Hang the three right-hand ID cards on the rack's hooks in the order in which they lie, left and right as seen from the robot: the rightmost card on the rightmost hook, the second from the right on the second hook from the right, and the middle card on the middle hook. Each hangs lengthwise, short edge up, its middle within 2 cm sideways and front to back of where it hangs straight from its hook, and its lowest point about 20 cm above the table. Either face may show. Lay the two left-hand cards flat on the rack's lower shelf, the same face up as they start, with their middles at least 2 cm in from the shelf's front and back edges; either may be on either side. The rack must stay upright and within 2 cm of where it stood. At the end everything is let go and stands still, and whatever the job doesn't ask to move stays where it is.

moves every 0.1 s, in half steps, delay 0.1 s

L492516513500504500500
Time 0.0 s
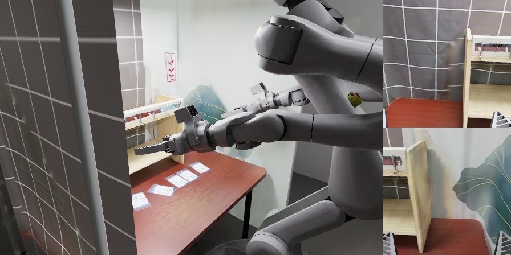C520 R547587549426539555560501580119e662531438 L466583441423536552557503582119e599529348

L483534524500508498500
L477548535500512498490
L474552541500514498490
L474554543501514496500
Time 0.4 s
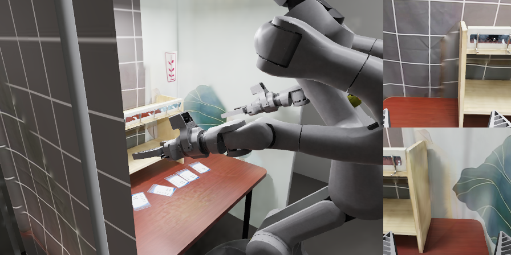C520 R547587549426539555560501580119e662531438 L463590446426537556562503579111e593538348

L476556541501514496493
L477558539498514498493
L479558537498514498500
L479560537498516498492
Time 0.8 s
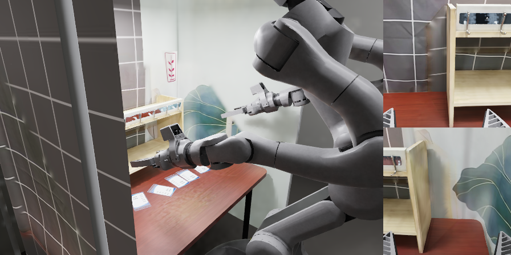C520 R547587549426539555560501580119e662531438 L458602454433540563569502572101e582549349

L479562536498516498492
L479558536498514498500
L481558534498514498493
L483558534498514498493
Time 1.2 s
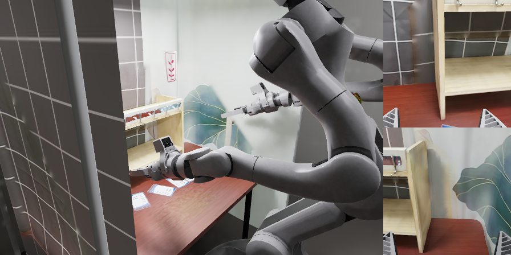C520 R547587549426539555560501580119e662531438 L455616460441543569576502565091e570557350

L483560534498514498500
L484560532498514498494
L484562528498514498494
L484564526498514498500
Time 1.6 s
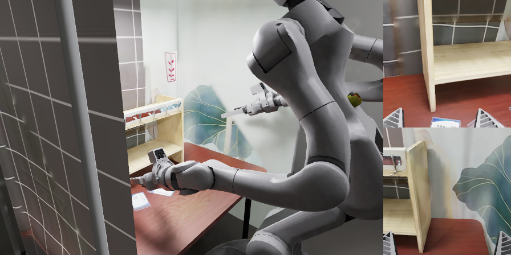C520 R547587549426539555560501580119e662531438 L453629466449545573582500557081e559563352

L483564524496512499495
L483564522496510499495
L485560520496508499500
L488538513
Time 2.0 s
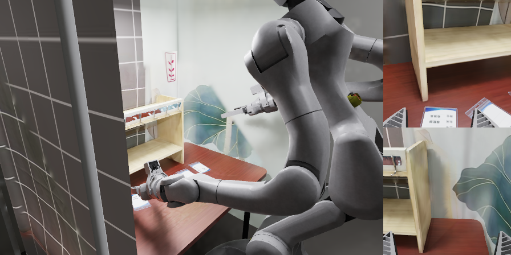C520 R547587549426539555560501580119e662531438 L450642471456547576587500550075e549567356

L491530509498504500500
L495534507
L495532505
L497526506498502500500
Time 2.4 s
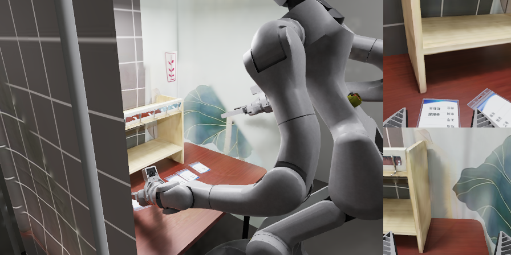C520 R547587549426539555560501580119e662531438 L449650472458549577588500548075e545569359

L497520506
L497516504
L497514504
L499512504500502500500
